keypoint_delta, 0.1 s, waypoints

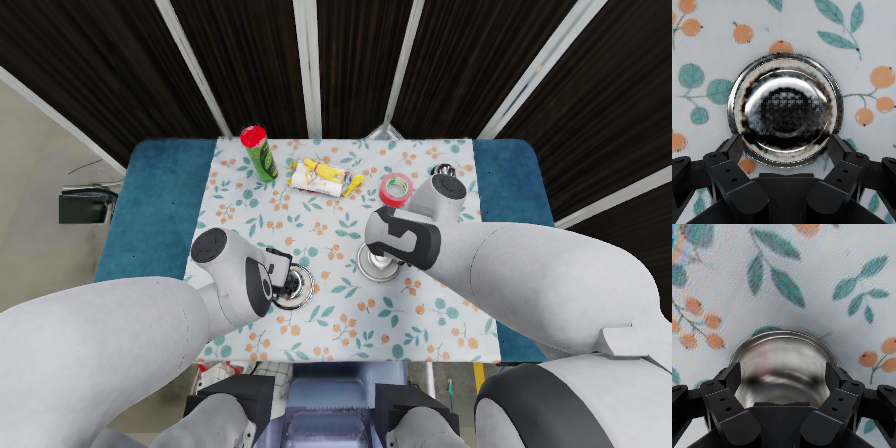R 170 807 222, -15 98 -11, 58 0 -81, 80. L -146 807 129, 20 98 -4, -18 0 -98, 82. Camera 846, 1 94 35, 100 -2 0

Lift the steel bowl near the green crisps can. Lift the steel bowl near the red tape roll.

R500496499507501491493500508 L501498499503500514498500487
